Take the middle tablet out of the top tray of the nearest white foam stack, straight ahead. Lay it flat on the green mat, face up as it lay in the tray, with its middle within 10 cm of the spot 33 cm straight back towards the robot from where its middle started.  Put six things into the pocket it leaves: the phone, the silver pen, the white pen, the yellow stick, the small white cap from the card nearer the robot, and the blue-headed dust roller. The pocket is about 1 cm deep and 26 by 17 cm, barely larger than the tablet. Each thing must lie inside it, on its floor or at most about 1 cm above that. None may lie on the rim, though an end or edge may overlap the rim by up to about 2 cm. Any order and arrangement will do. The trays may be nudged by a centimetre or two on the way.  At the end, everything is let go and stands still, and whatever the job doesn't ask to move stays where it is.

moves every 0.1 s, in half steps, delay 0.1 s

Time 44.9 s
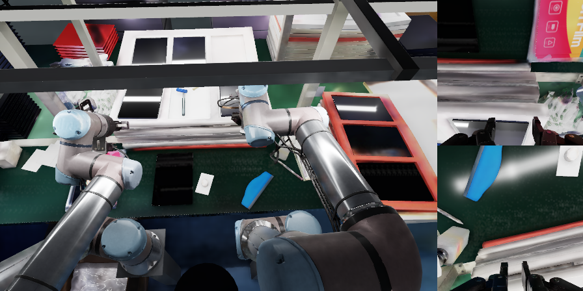C557 R537691393509596528402502522019 L411683393498579561400500497049

R651586418504416502518
R617576449504430502518
R622586463504424502512
R594568475504440502509
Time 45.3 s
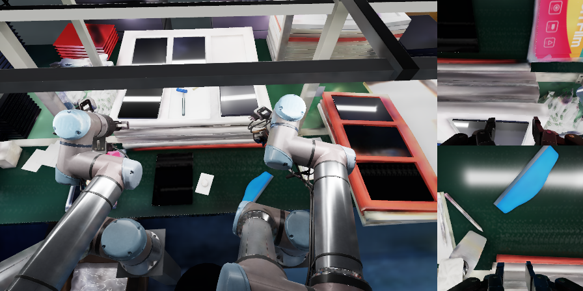C557 R554699382499595530400501492031 L411683393498579561400500497049

R607578478506432502512
R583560485504448502509
R605574482504436504509
R613580480504432504516
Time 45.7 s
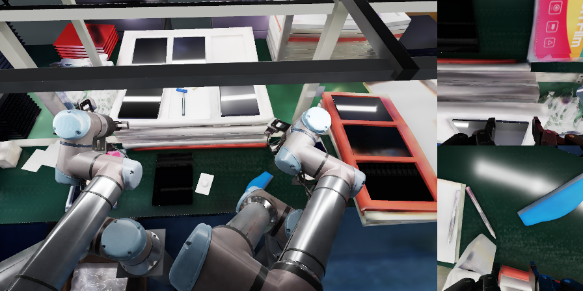C557 R566708379490595530406501466040 L411683393498579561400500497049

R625590477504424504510
R609580478504432504509
R589566481504444504509
R559544487504462502500
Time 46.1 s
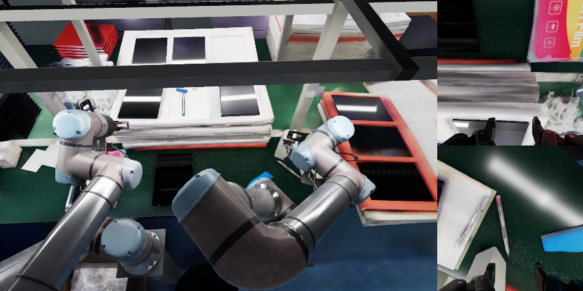C557 R580718377481595526420500440052 L411683393498579561400500497049

R535526492502478502500
R518514497502488500500
R508506498
R504502500
